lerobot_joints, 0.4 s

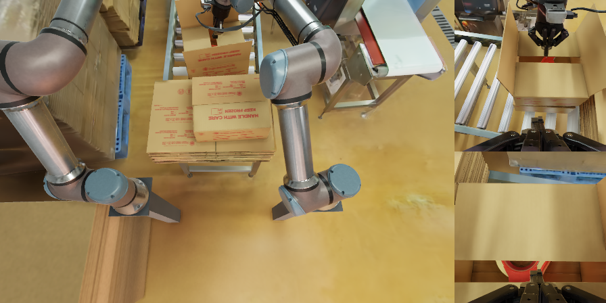R joints 108 -45 51 -99 -77 101, 707 34 1027, -2 23 -97, 99 14 1, 1. L joints 83 -64 62 -97 -119 -107, 708 314 1211, 9 -49 -87, -99 -15 -2, 0. Camera -182 -2 1822, 36 -1 -93, -2 -100 0
{"right_j1.pos": 108.2, "right_j2.pos": -44.6, "right_j3.pos": 50.5, "right_j4.pos": -99.4, "right_j5.pos": -76.6, "right_j6.pos": 101.1, "right_grip.pos": 1, "left_j1.pos": 82.5, "left_j2.pos": -64.4, "left_j3.pos": 61.6, "left_j4.pos": -97.1, "left_j5.pos": -118.8, "left_j6.pos": -107.4, "left_grip.pos": 0}

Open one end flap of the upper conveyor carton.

{"right_j1.pos": 108.7, "right_j2.pos": -43.6, "right_j3.pos": 52.9, "right_j4.pos": -103.0, "right_j5.pos": -76.6, "right_j6.pos": 101.5, "right_grip.pos": 0, "left_j1.pos": 82.5, "left_j2.pos": -64.4, "left_j3.pos": 61.6, "left_j4.pos": -97.1, "left_j5.pos": -118.8, "left_j6.pos": -107.4, "left_grip.pos": 0}
